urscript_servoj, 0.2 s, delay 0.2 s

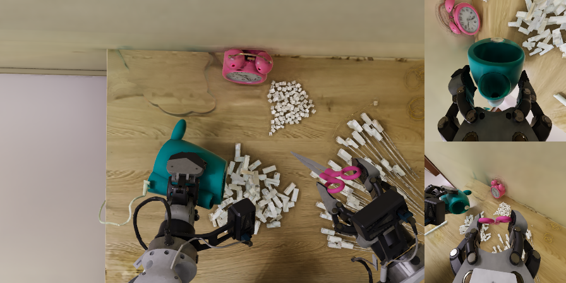R joints -74 -67 74 -109 -61 -11 46, 509 -111 219, 73 51 -46, 56 -83 -2, 61. L joints 60 -62 -44 -98 102 -30 -47, 489 109 105, 64 -20 -74, -77 -10 -64, 93. Camera 612 150 949, -7 -9 -99, 1 -100 9
servoj([-1.2931, -1.1738, 1.2948, -1.8979, -1.0600, -0.1877, 0.8072]) # right
rq_move(127) # right
servoj([1.0533, -1.0894, -0.7643, -1.7055, 1.7773, -0.5196, -0.8247]) # left
rq_move(58) # left

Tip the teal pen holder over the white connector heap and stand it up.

rq_move(213) # right
servoj([1.1385, -1.0046, -1.0116, -1.4590, 1.4623, -0.4771, -0.2448]) # left
rq_move(141) # left
